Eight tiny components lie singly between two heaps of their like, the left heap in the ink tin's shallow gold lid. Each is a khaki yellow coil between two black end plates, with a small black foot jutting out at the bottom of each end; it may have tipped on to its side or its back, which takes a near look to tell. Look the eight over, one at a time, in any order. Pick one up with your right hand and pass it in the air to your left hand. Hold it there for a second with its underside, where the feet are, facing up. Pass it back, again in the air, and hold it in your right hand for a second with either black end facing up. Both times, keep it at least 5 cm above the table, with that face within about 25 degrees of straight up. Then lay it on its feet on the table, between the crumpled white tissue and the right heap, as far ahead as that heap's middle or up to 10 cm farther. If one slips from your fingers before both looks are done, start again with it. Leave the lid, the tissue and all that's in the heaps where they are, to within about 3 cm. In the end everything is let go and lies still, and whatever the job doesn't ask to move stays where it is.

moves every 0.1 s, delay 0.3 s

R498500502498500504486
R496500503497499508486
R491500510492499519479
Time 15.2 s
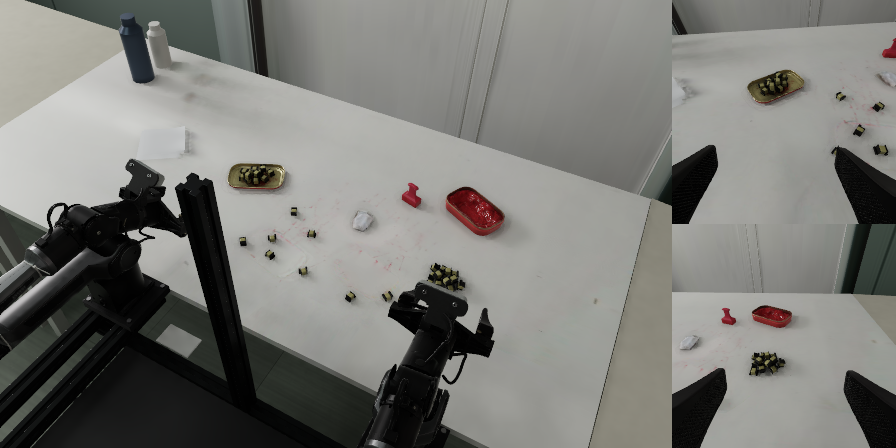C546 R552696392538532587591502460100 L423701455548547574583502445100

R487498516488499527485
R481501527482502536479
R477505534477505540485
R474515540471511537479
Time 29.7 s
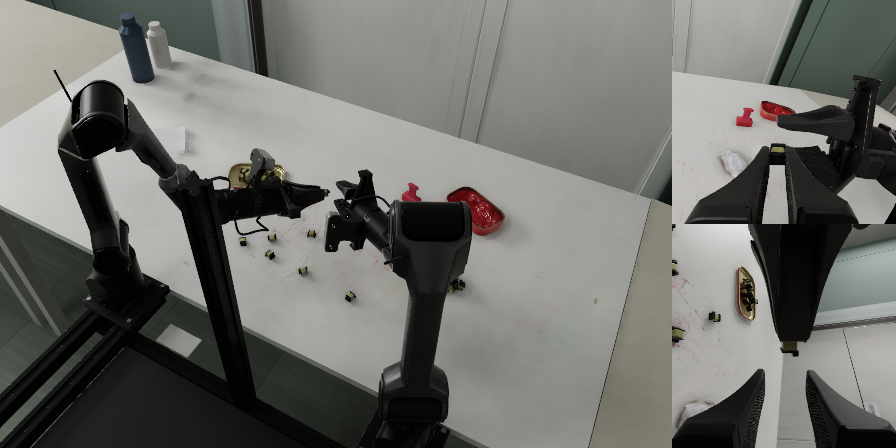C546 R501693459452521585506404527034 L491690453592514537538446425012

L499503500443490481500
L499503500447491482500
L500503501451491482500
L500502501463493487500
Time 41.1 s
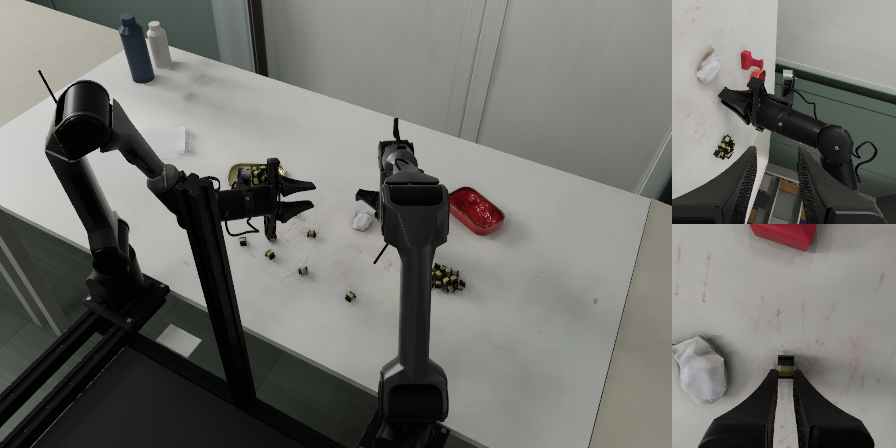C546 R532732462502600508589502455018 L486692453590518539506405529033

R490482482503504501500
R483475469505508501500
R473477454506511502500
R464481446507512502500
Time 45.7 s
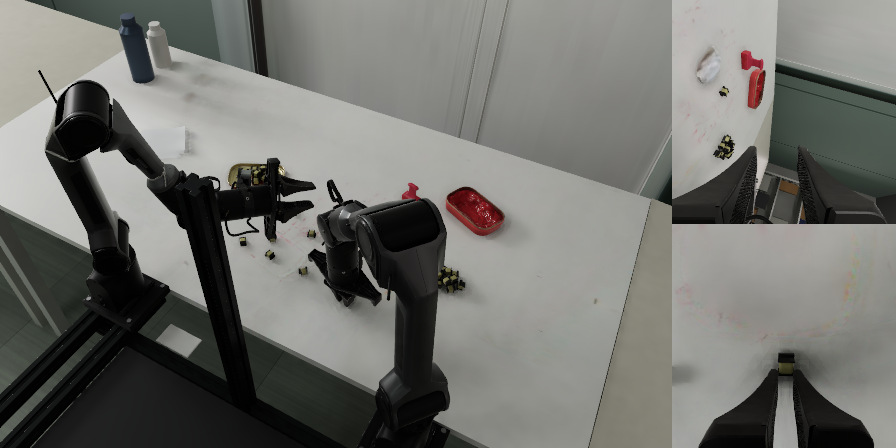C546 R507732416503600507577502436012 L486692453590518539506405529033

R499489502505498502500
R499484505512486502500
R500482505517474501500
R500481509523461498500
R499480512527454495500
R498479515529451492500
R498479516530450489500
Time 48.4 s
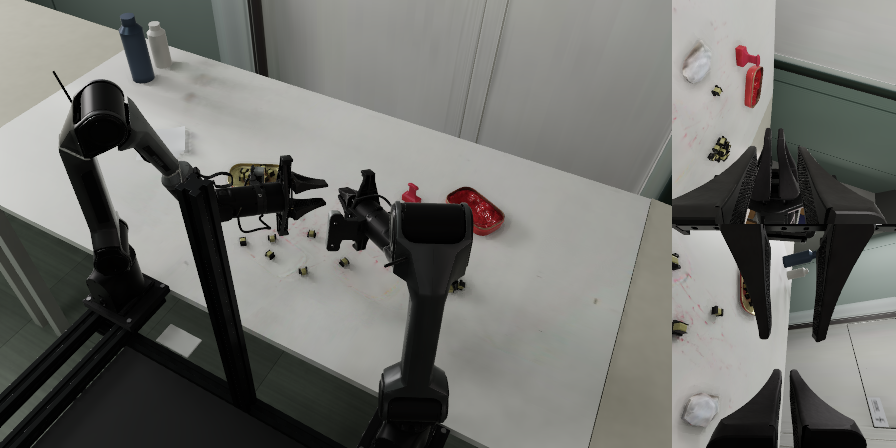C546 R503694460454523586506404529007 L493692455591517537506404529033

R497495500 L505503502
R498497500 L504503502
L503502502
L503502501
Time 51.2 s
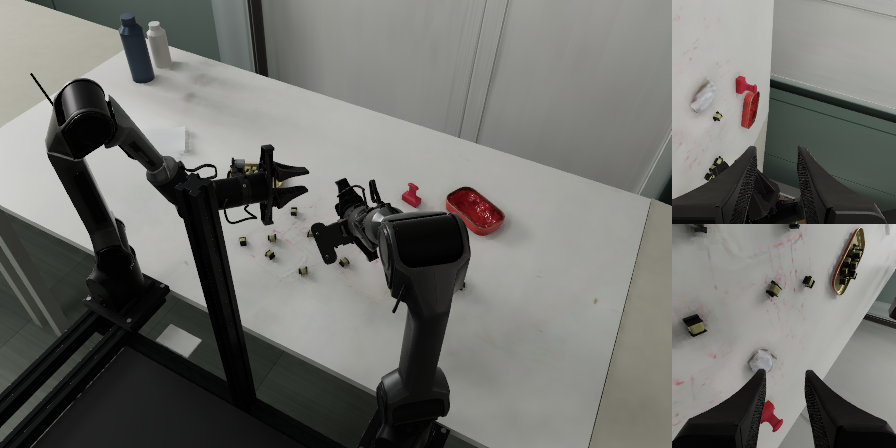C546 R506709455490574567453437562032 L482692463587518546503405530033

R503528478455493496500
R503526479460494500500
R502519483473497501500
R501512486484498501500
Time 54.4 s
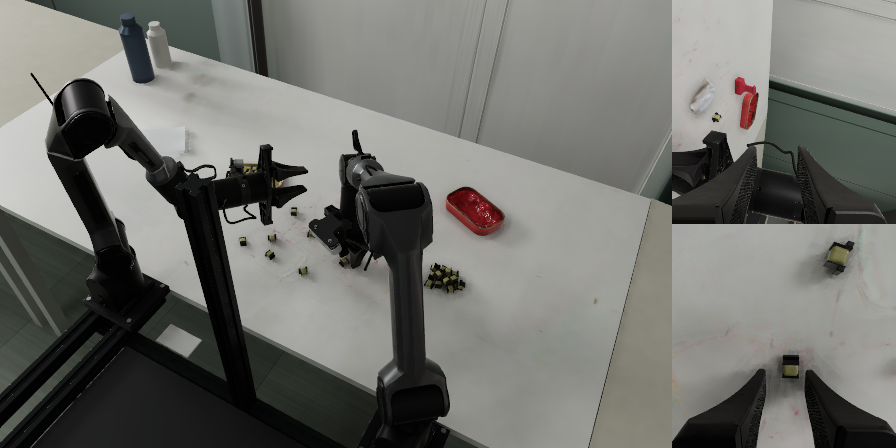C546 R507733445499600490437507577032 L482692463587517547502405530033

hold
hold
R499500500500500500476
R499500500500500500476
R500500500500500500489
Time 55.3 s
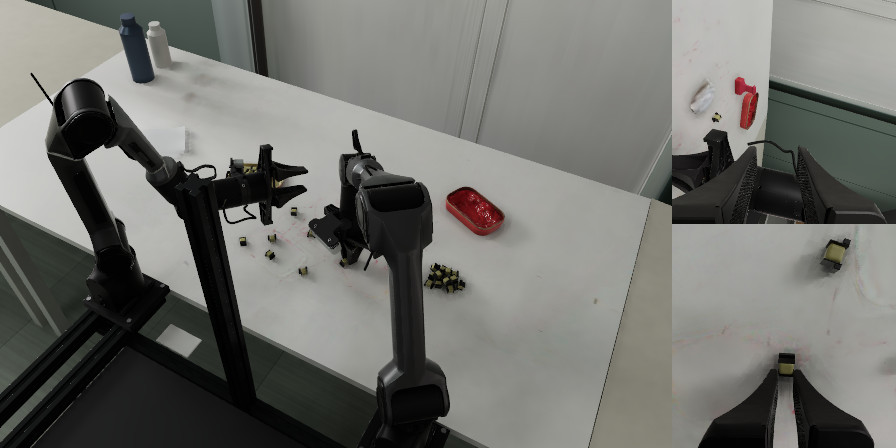C546 R507732446499600491437506578012 L482692463587517547502405530033

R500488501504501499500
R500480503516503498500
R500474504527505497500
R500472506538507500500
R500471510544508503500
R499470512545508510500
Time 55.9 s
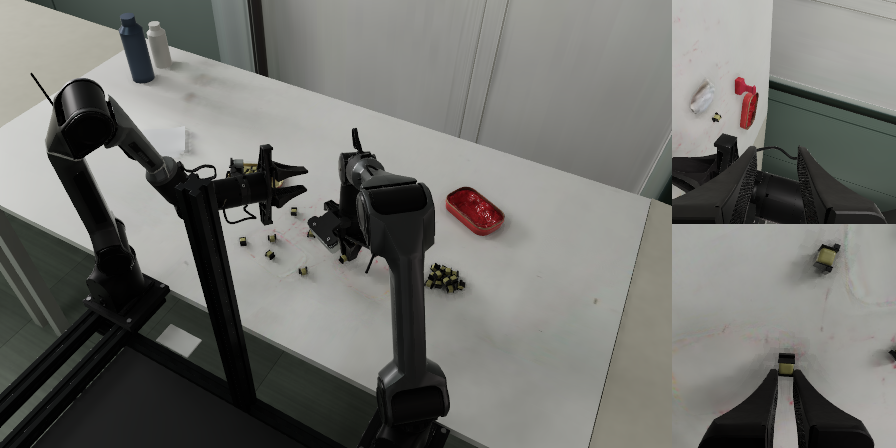C546 R506727446499600504439496579012 L482692463587517547502405530033

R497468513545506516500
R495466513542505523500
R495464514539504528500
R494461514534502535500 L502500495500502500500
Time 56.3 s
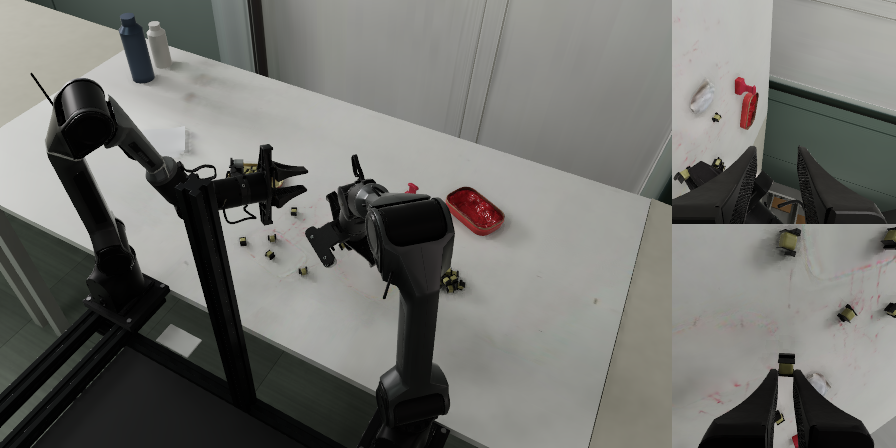C546 R506718450493586551448454572012 L482692463587517547502405530033

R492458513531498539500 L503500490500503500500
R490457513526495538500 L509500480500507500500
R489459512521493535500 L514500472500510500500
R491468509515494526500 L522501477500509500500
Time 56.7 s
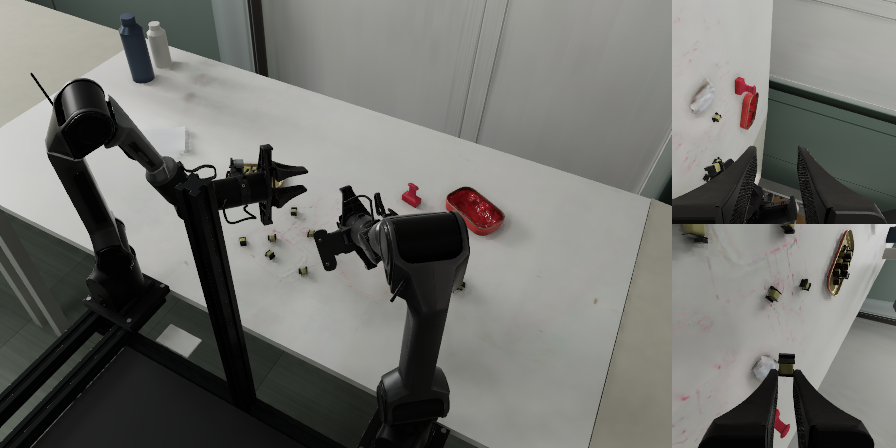C546 R505705455472553580475415547012 L482692462587517546503405530033

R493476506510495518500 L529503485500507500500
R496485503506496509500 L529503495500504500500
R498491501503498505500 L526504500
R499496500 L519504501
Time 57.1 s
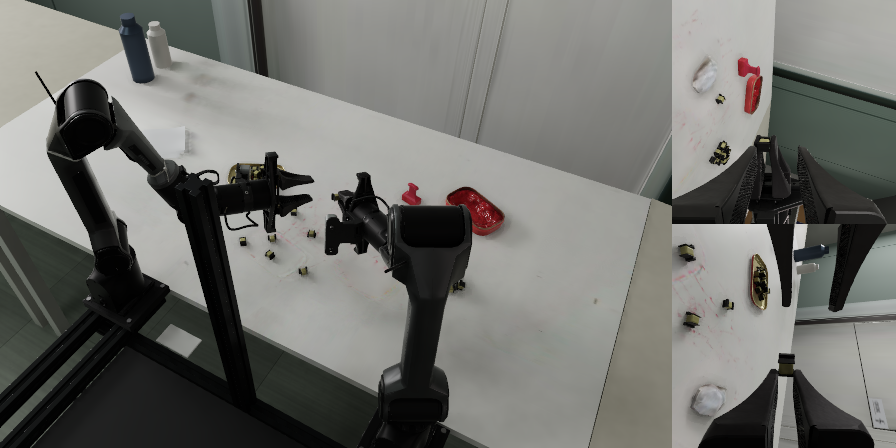C546 R503694459456525586503404529012 L488692456591517539505405530033

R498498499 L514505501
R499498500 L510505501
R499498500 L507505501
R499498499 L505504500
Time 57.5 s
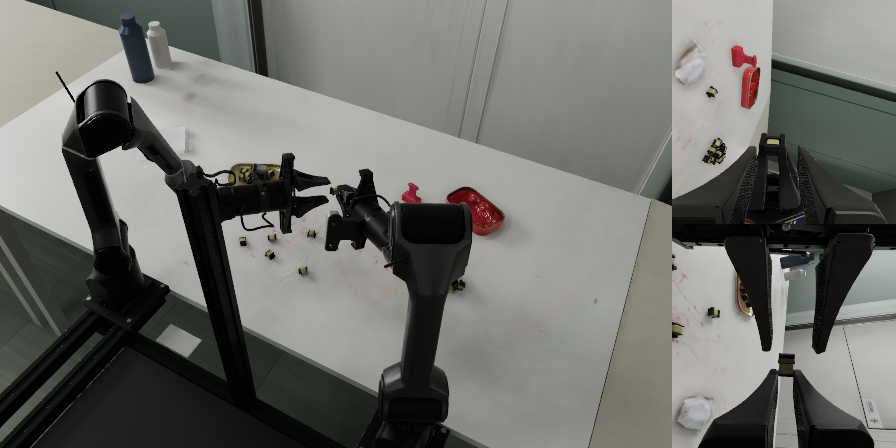C546 R502693460454522586505404527012 L494692456591516537505404529033

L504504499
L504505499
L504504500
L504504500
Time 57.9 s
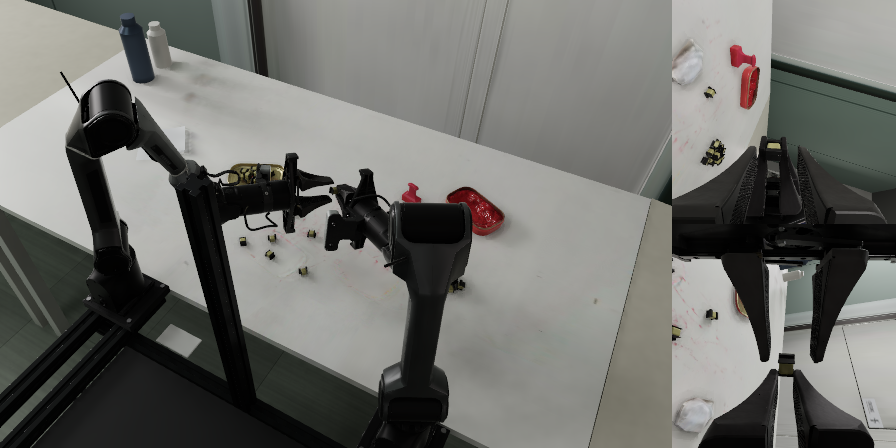C546 R502692460453521586506404526012 L495692457591516537505404529033

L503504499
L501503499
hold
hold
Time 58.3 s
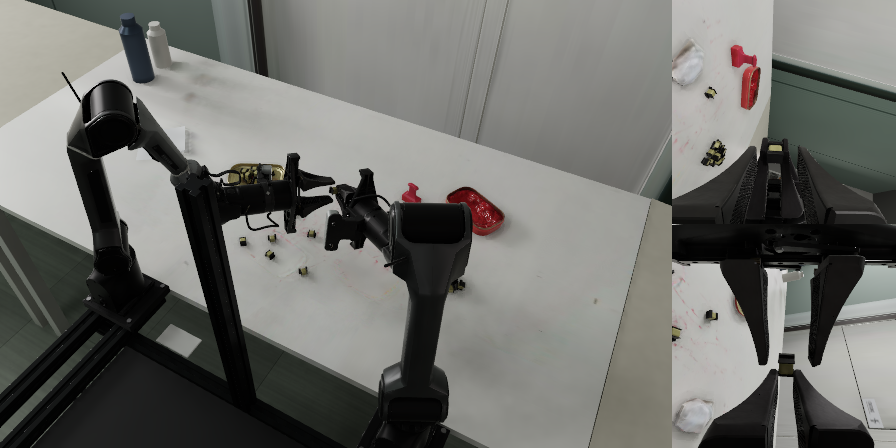C546 R502692460453521586506404526012 L496693457591517537506405529033

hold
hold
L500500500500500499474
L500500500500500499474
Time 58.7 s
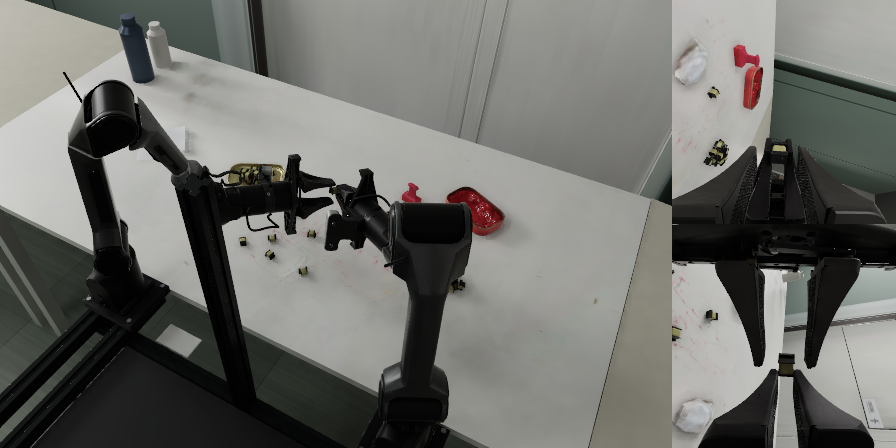C546 R502692460453521586506404526012 L496693456591517537506405529033

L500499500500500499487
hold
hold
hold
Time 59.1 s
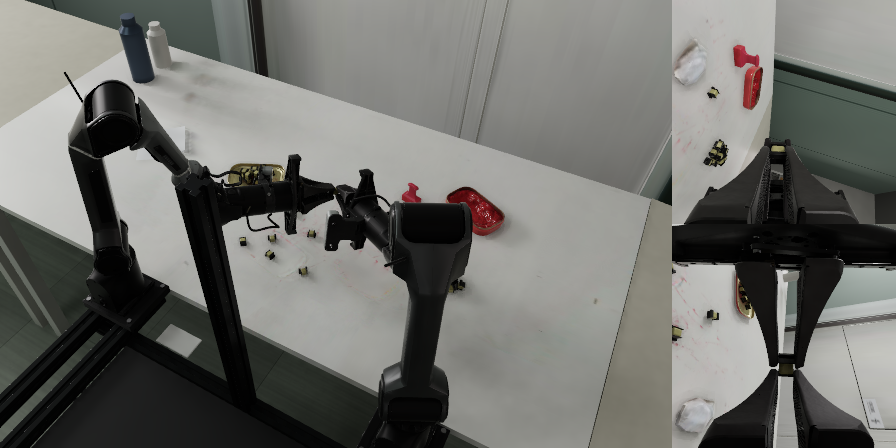C546 R502692459453521586506404527012 L496693457591517537506405529012

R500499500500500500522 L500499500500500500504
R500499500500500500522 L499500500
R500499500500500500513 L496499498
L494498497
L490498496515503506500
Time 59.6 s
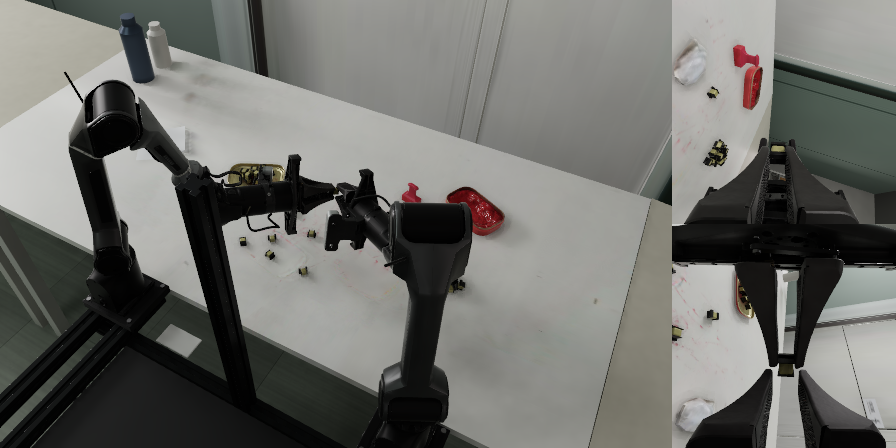C546 R502692459453521586506404527033 L496693457591517537506405529012

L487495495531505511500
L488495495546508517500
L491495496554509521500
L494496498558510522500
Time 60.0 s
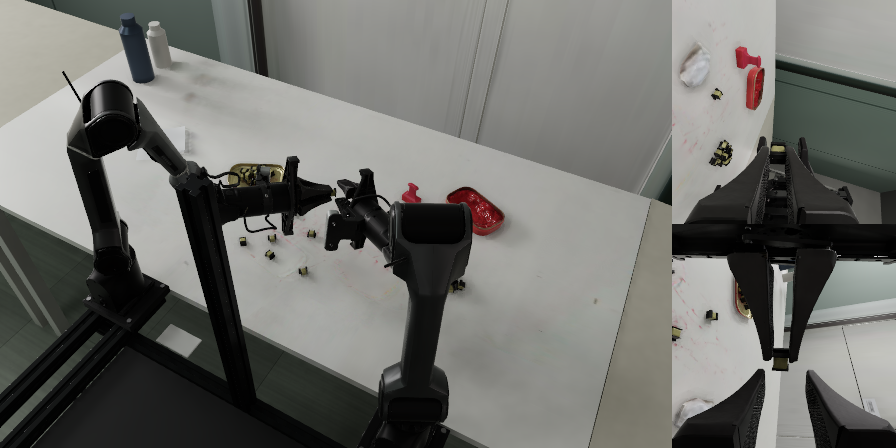C546 R502692459453521586507404527034 L494694456591518537512402517012

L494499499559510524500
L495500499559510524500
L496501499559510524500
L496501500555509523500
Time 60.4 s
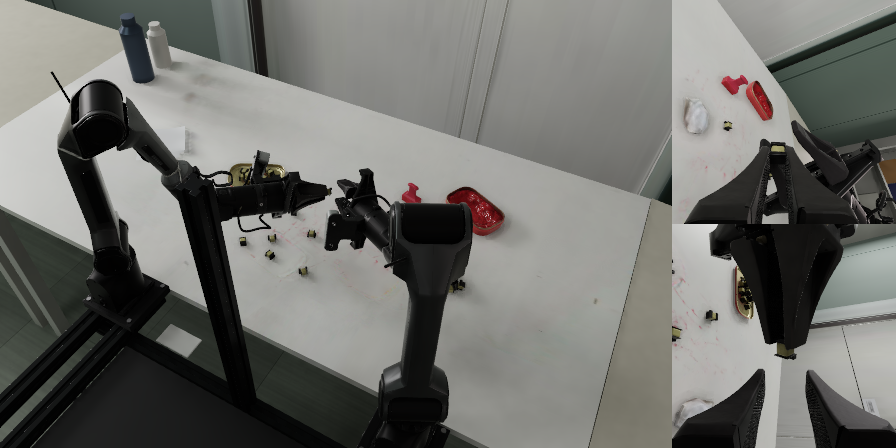C546 R502692459453521586506404527034 L492691454592517536533417456012

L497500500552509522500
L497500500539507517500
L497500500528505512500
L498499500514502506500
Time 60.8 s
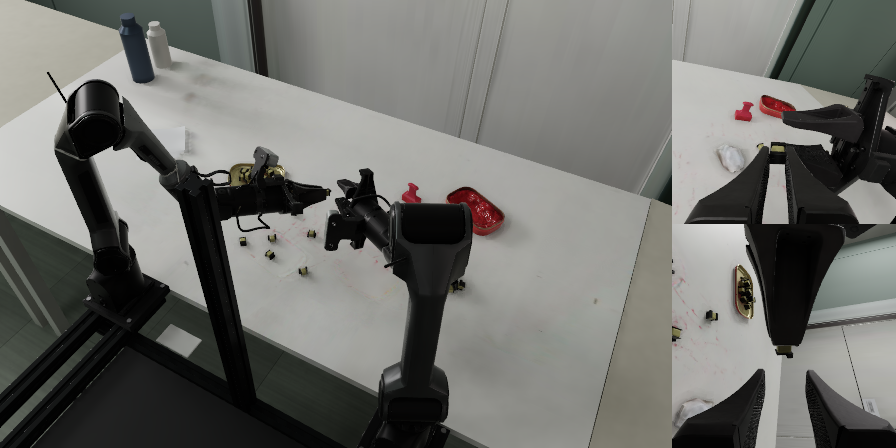C546 R502692459453521586506404527034 L492691453592519535540470413012

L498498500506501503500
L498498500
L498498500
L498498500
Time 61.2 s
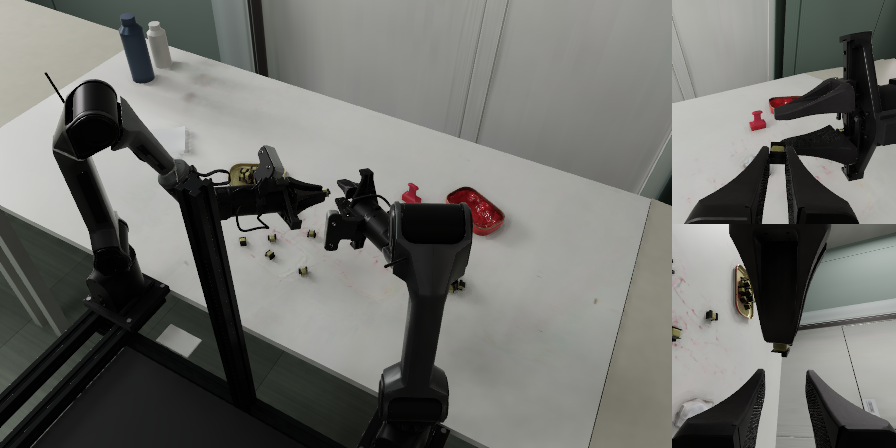C546 R502692459453521586506404527034 L492691453591520535537496407012

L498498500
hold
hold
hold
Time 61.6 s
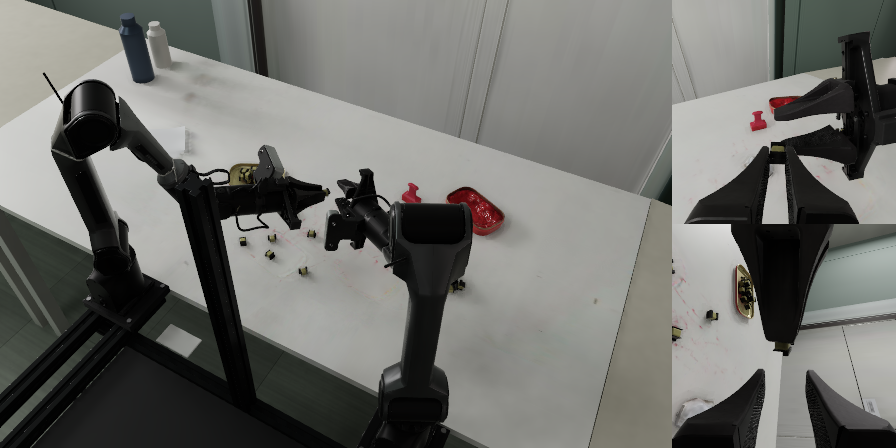C546 R502692459453521586506404527034 L492691453591520535537496407012

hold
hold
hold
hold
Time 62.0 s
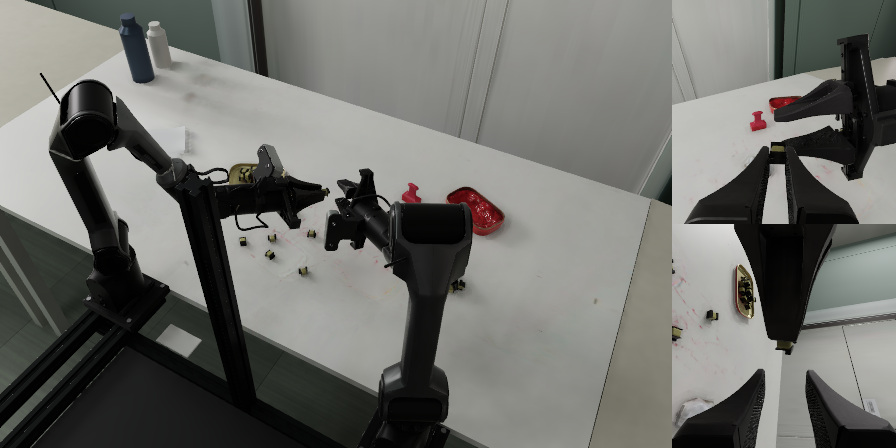C546 R502692459453521586506404527034 L492690453591520535537496407012

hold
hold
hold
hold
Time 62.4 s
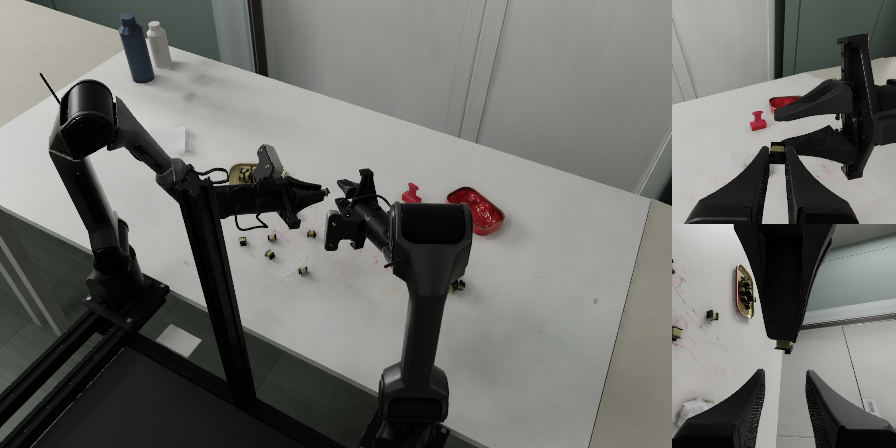C546 R502692459453521586506404527034 L492690453591521535537496407012

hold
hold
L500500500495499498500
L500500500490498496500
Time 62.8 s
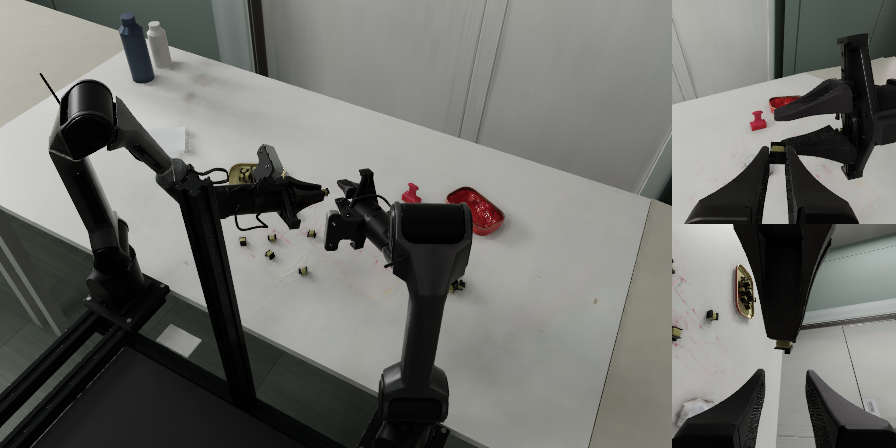C546 R502692459453521586506404527034 L492690453591521535537496407012

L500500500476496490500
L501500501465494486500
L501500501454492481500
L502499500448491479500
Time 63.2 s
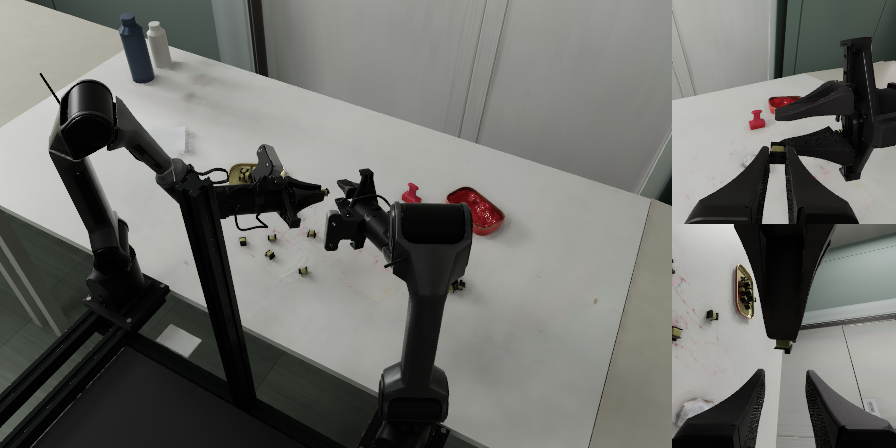C546 R502692459453521586506404527034 L492691453591521535539485409012

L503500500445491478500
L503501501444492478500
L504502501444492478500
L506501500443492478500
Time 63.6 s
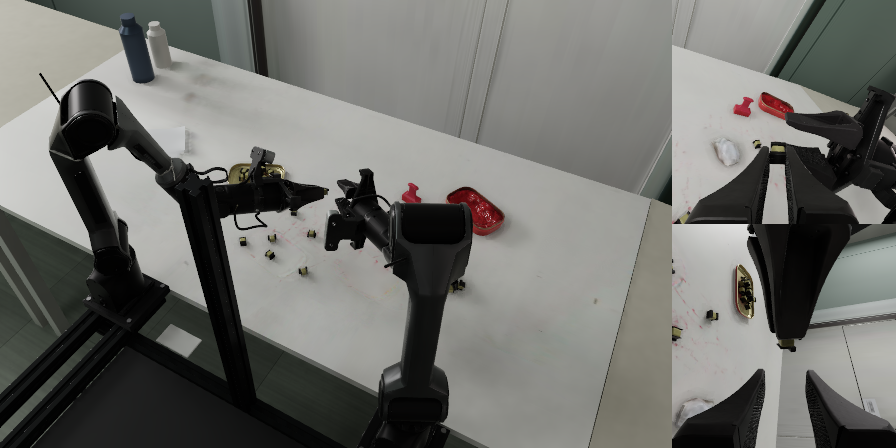C546 R502692459453521586506404527034 L491690454592519535539433437012

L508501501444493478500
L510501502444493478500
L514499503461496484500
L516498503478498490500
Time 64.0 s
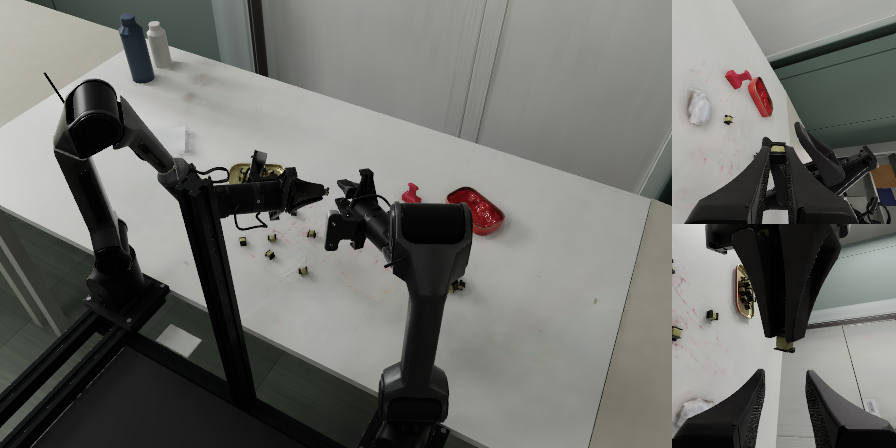C546 R502692459453521586506404527034 L491692455592519535522402496012

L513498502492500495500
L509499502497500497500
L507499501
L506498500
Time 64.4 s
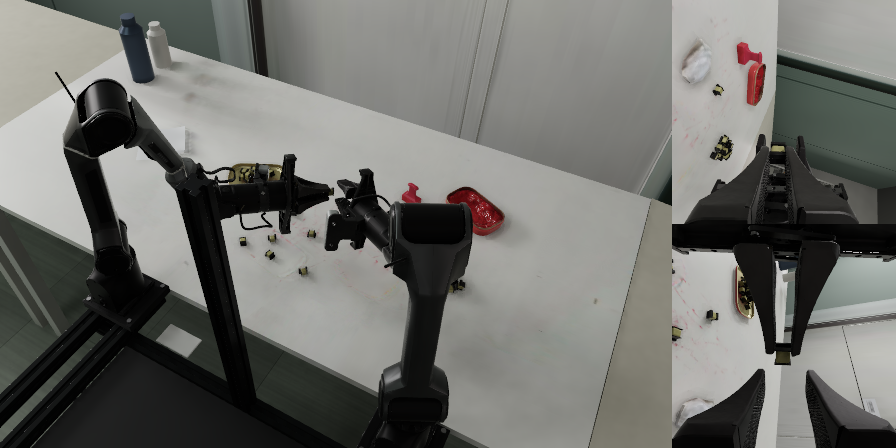C546 R502692459453521586506404527034 L494693456592518534507405531012

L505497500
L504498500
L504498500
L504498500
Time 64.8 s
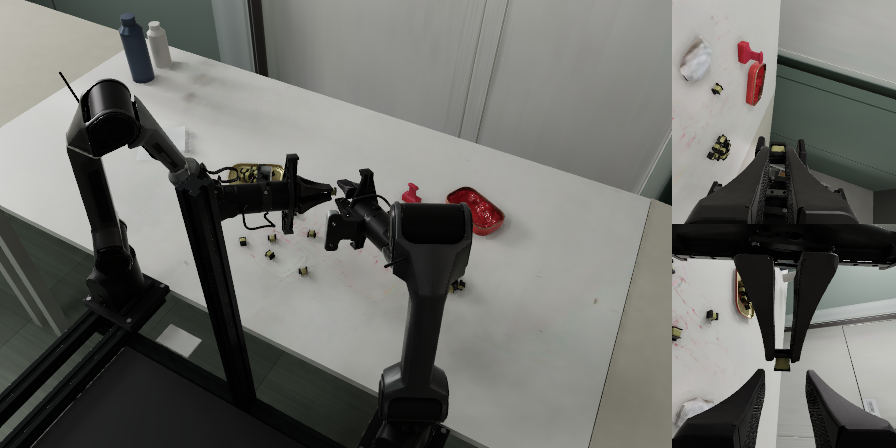C546 R502692459453521586506404527034 L495694457592518534507405532012

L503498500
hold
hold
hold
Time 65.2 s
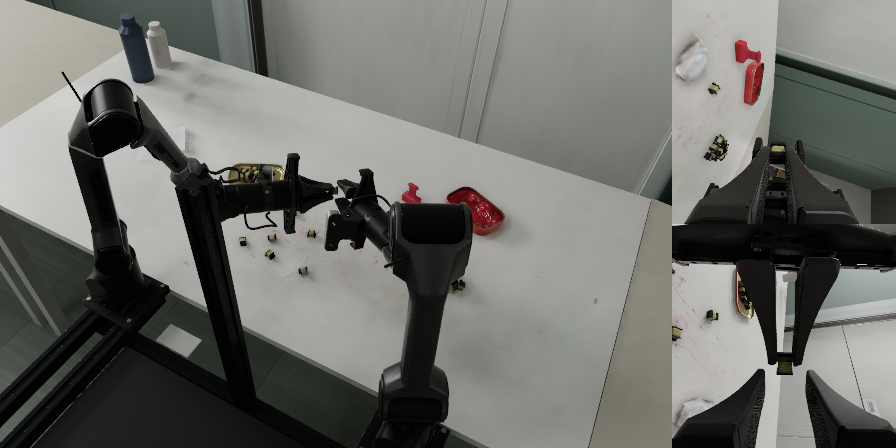C546 R502692459453521586506404527034 L496693457593517534506405532012

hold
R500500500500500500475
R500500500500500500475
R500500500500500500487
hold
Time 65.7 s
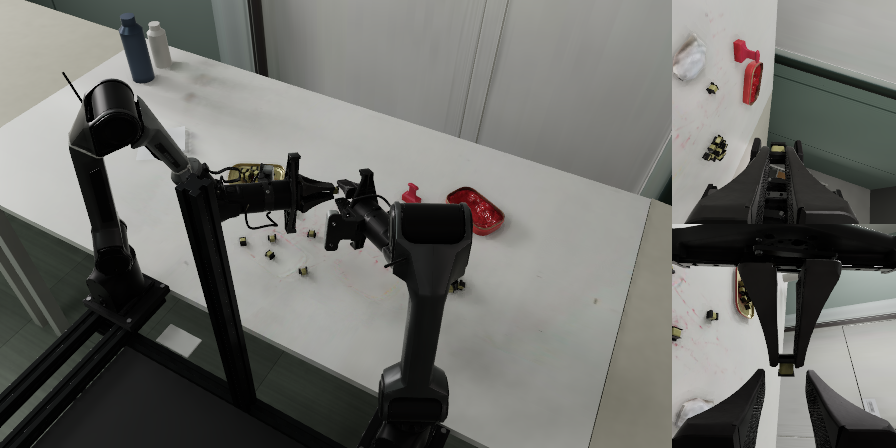C546 R502692459453521586506404527021 L496693457593517534506405532012

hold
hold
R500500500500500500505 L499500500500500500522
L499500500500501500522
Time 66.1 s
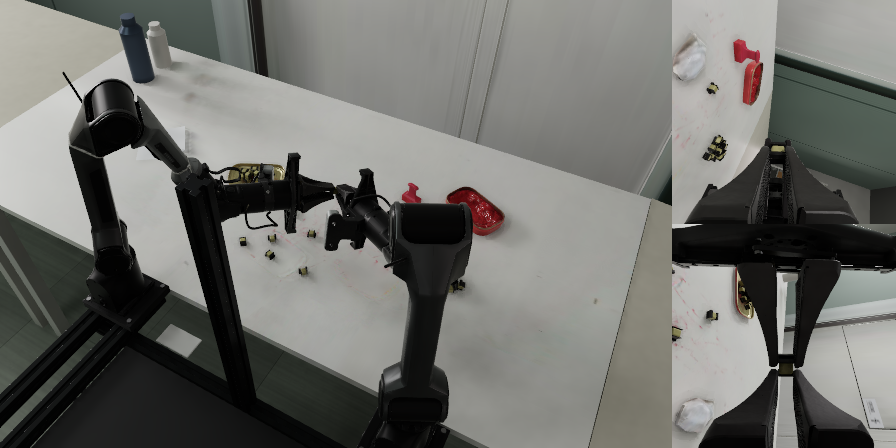C546 R502692459453521586506404527012 L496693457593517534506405532012

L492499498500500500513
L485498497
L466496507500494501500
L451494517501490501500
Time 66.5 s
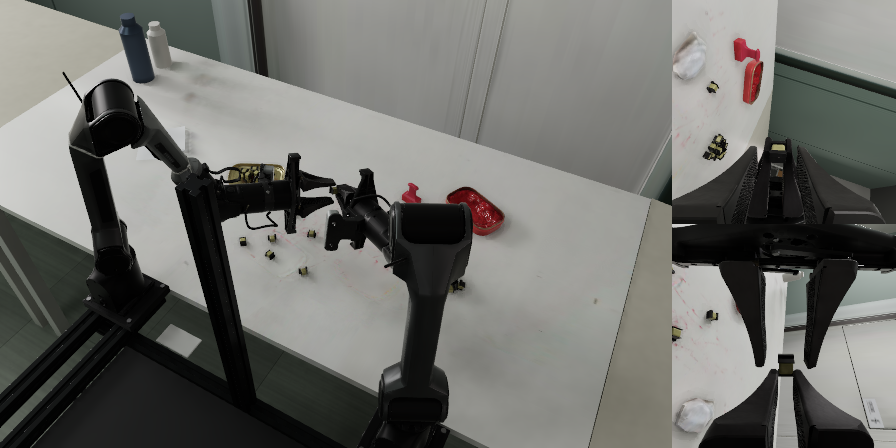C546 R502692459453521586506404527012 L496693456593517533506405532033

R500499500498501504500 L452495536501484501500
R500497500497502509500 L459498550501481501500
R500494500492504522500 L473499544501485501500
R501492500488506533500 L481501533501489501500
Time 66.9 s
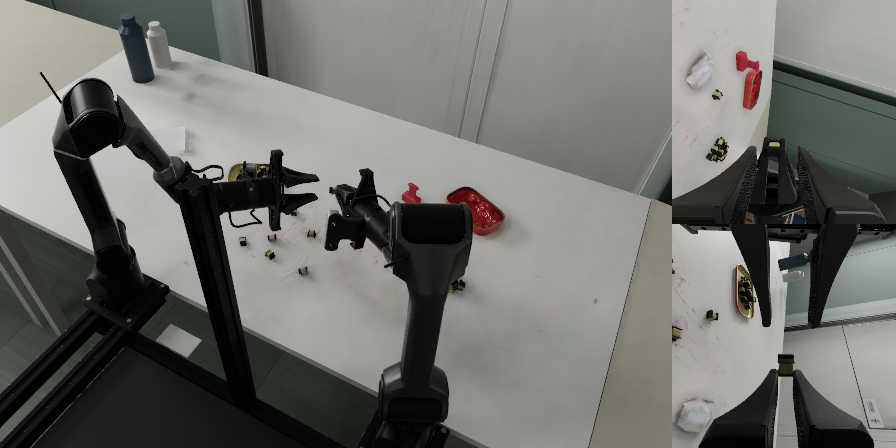C546 R502692459453521586507404527012 L484691461590517541503405532033

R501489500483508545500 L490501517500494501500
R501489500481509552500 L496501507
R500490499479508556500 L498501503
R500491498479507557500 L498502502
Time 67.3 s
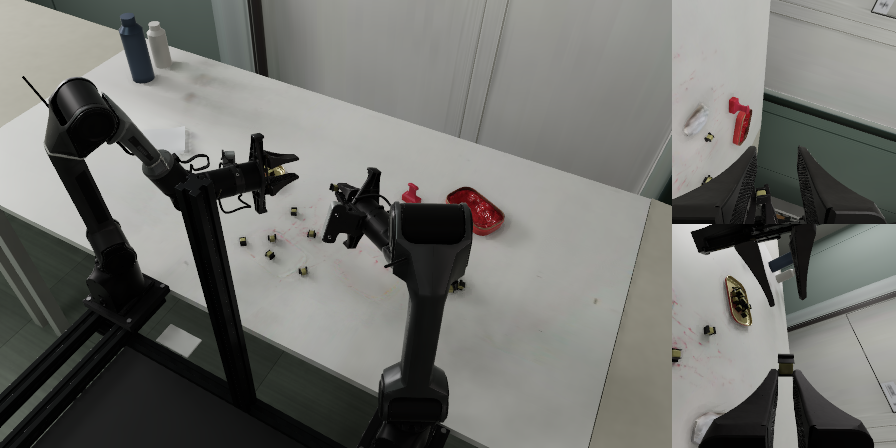C546 R503691460453518586536415538012 L476691473583516554498405531033

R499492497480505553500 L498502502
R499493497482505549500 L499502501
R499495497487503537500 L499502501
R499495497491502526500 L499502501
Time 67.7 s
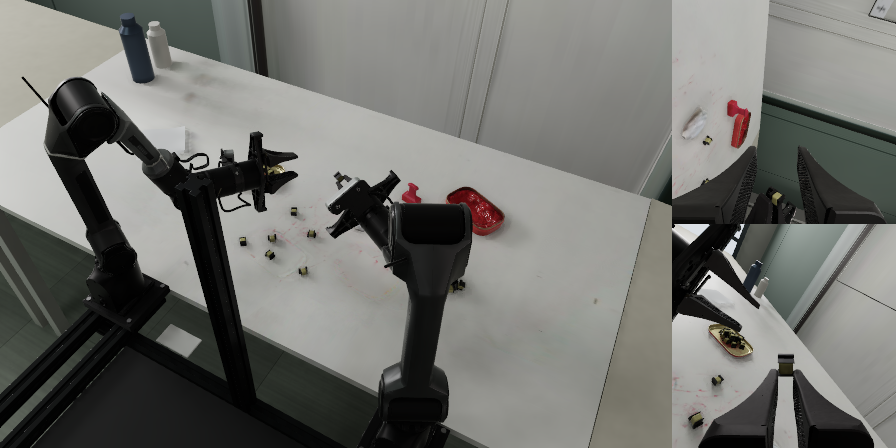C546 R505688461454511588580462547012 L476691473583516554498405531033

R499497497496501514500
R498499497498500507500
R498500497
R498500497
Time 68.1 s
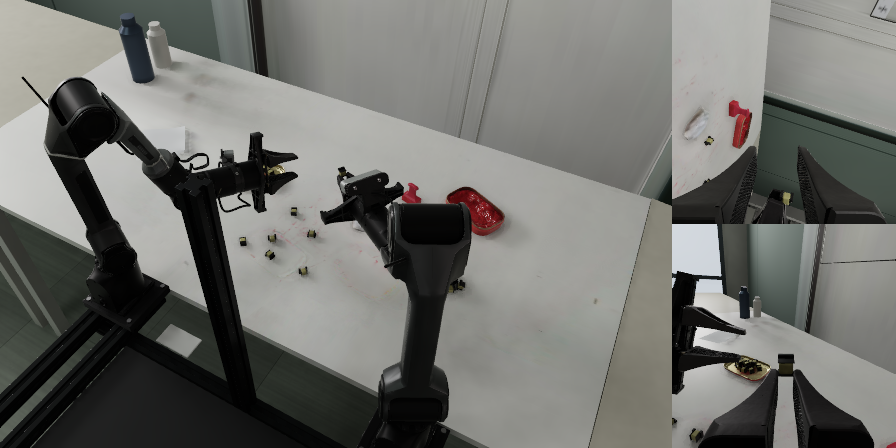C546 R505687461454507589589497546012 L476691473582517554499405531033

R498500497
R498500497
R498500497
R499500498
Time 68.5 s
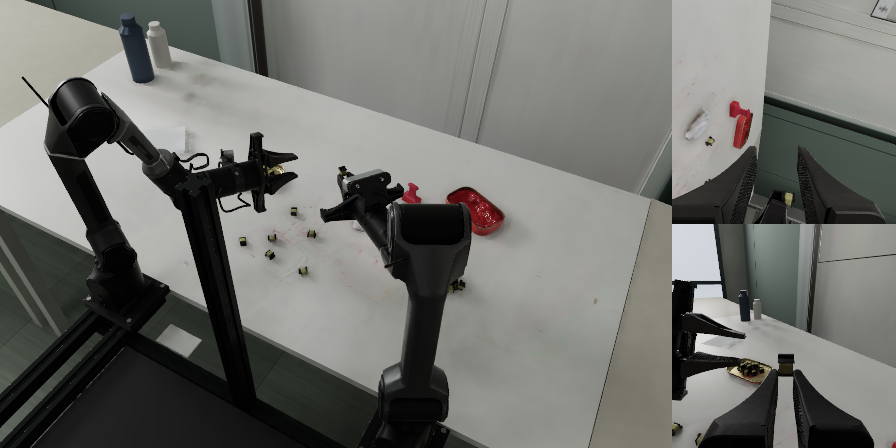C546 R505687461454507589589499546012 L476691473582517554499405531033

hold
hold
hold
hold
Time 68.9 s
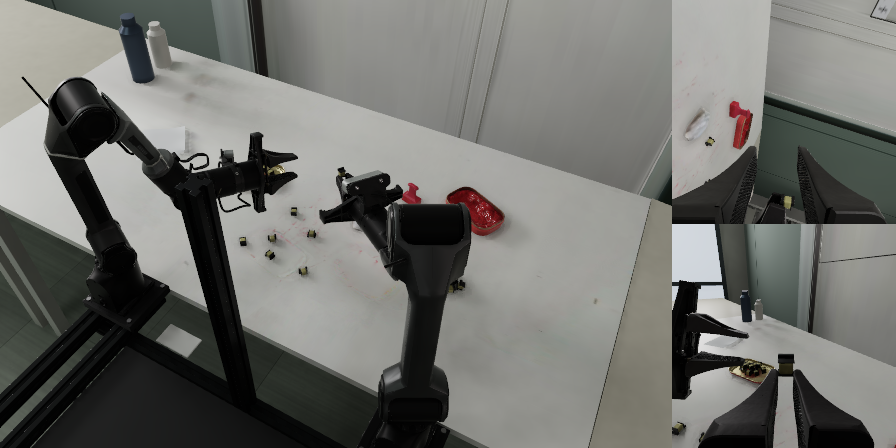C546 R504687460454507589589499546012 L476691473582517554499405531033

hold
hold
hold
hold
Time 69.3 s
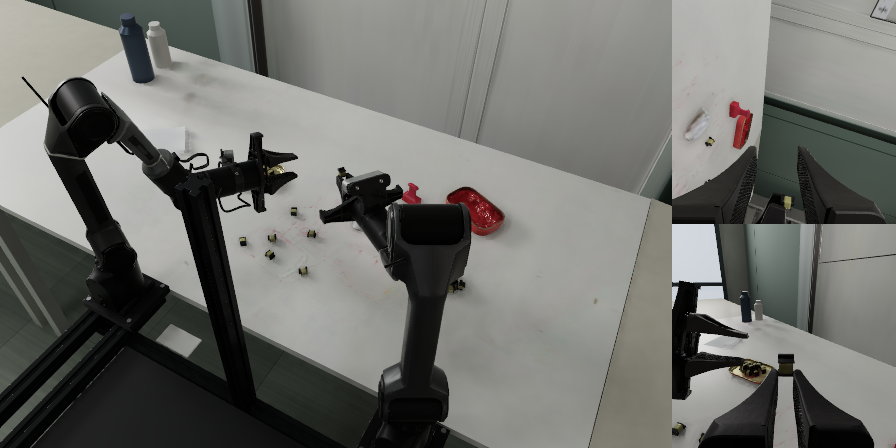C546 R504687460454506589589499546012 L476691473582517554499405531033

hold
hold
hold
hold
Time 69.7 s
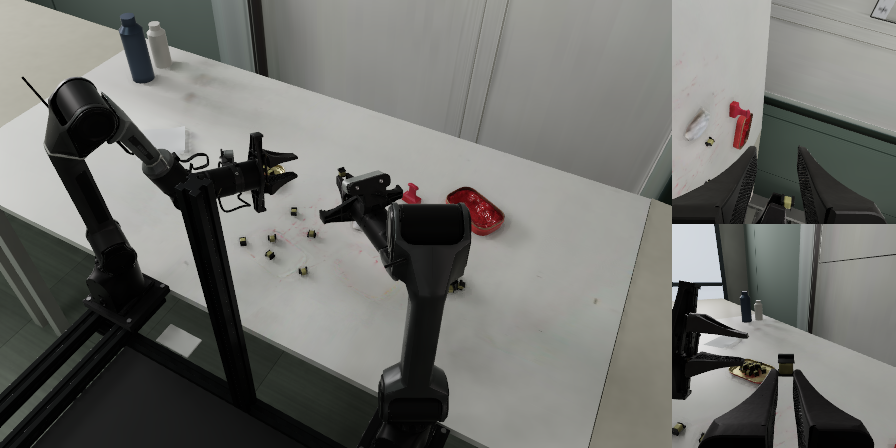C546 R504687460454506589589499546012 L476691473582517554499405531033

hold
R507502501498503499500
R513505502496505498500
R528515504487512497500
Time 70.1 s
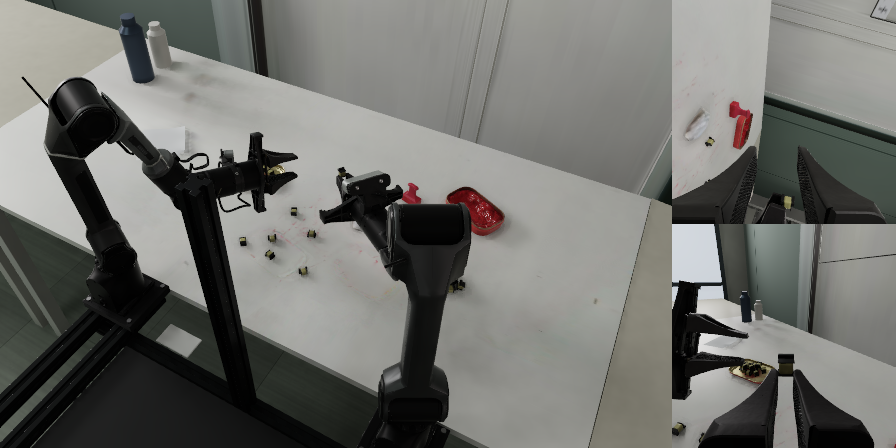C546 R504687460454507589589499546012 L476691473582517554499405531033

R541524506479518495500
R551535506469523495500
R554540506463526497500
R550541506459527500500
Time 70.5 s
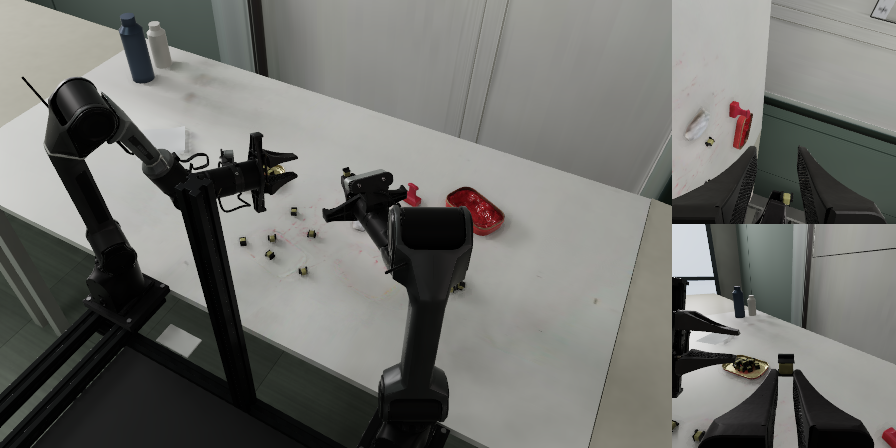C546 R510690460463516591593500538012 L476691473582517554499405531033

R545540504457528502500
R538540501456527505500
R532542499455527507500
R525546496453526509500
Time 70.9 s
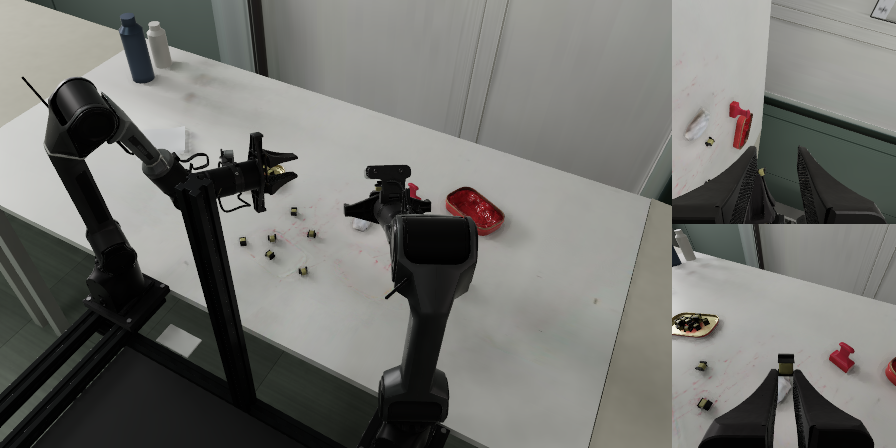C546 R527703461490556583600506507012 L476691473582517554499405531033

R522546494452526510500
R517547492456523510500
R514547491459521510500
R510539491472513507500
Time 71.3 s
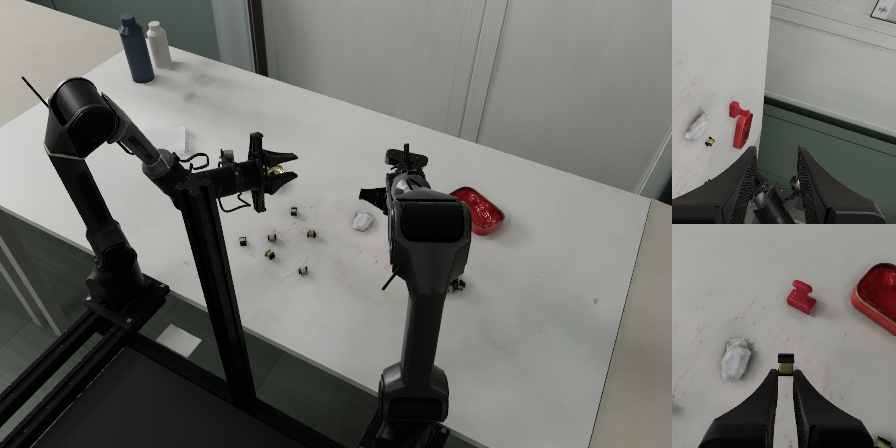C546 R536716461505589546596508474012 L476691473582517554499405531033

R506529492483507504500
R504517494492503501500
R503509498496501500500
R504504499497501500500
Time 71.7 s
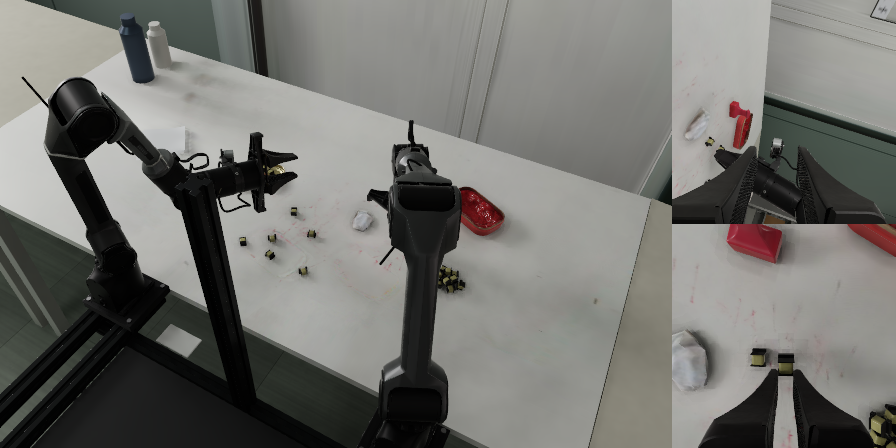C546 R538729458502599513590504456012 L476691473582517554499405531033

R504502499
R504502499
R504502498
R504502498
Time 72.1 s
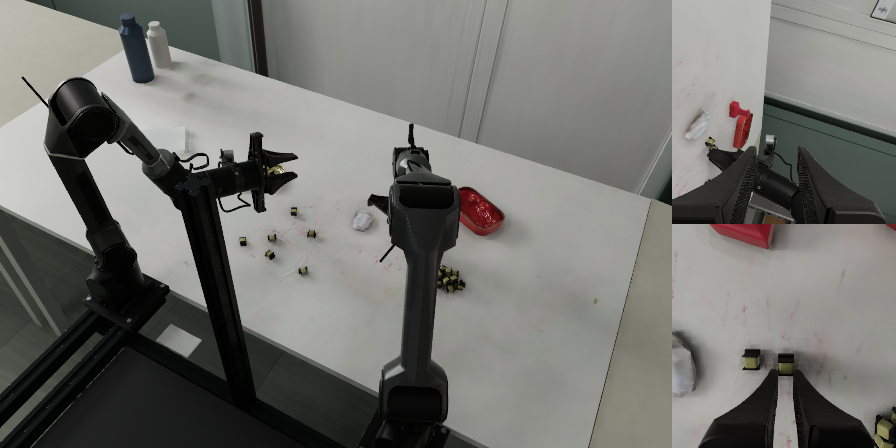C546 R538731458502599511589503455012 L476691473582517554499405531033

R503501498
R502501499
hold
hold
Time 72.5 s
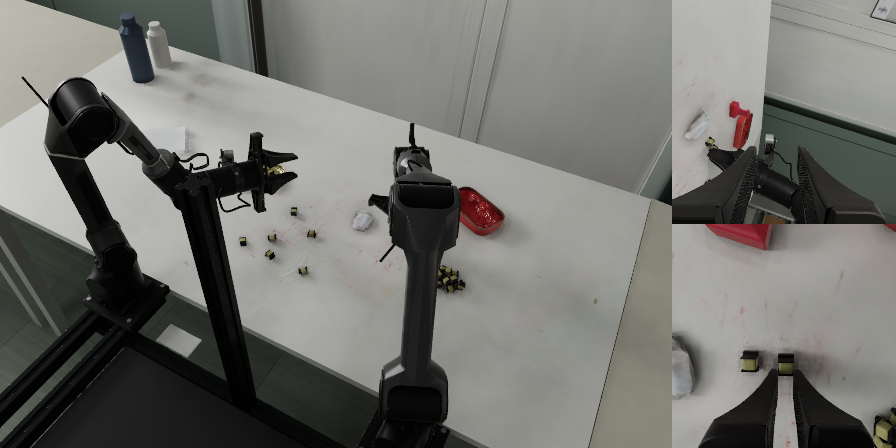C546 R539731458502600510589503455012 L476691473582517554499405531033

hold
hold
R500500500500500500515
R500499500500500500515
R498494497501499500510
